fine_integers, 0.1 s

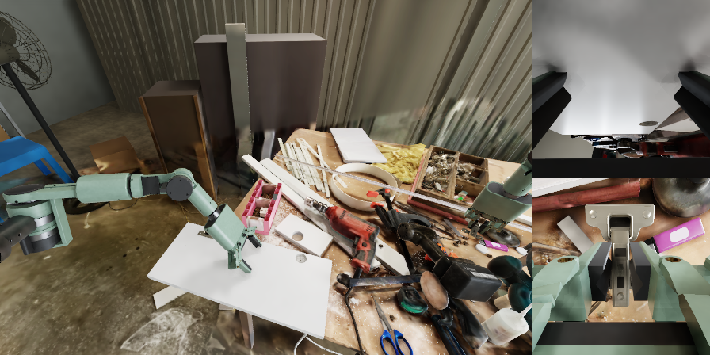R 595 -691 68, 22 -23 -95, -70 -71 1, 15. L 512 36 22, -18 -55 -82, 95 -32 0, 75. Base. Camera 101 -1 661, 79 0 -61, -1 -100 0
59487,-69133,6787,27551,-11293,4371,1547,51172,3554,2225,21869,15743,-6942,7540,0,0,0

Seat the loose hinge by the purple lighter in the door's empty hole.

59420,-68995,6940,27551,-11296,4372,0,51105,3694,2033,21942,15738,-6897,7540,-1,-2,-2
